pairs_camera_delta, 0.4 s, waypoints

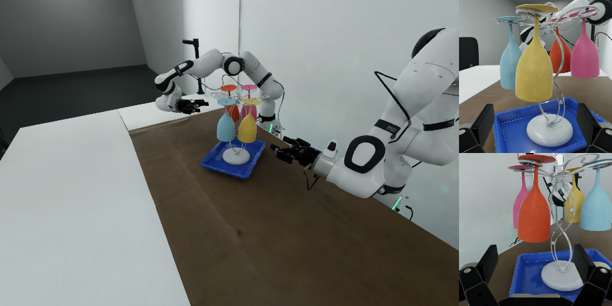R -138 -253 1045, 89 16 -43, -44 58 -69, 87. L 186 -43 741, -71 -45 55, 70 -37 61, 88. Camera 616, -1 -81 -58

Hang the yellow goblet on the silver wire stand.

R: position x=+0 y=+0 z=+0 grip=+1 | L: position x=-3 y=+2 z=+0 rotation rx=+0.1 ry=-0.1 rz=+0.0 grip=+1
